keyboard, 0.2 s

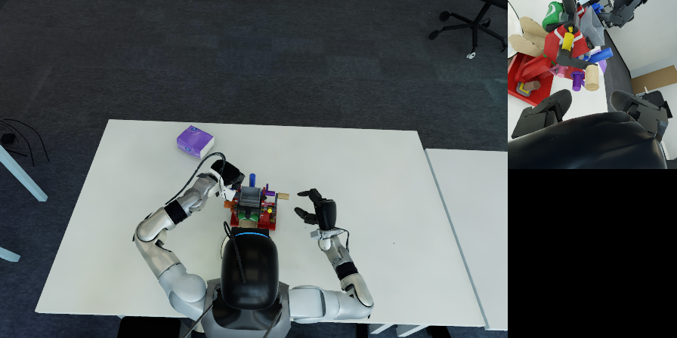R 170 875 471, -80 25 54, 6 -86 50, 45, tips -16 57 131, -17 111 128, -50 43 60. L -50 862 499, 6 100 -5, 72 0 69, 20, tips 6 68 123, 8 95 129, 45 40 55. Camera 1053, 2 83 56, 100 -3 0

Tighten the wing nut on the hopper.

R> x3 L> f1 e6 x20
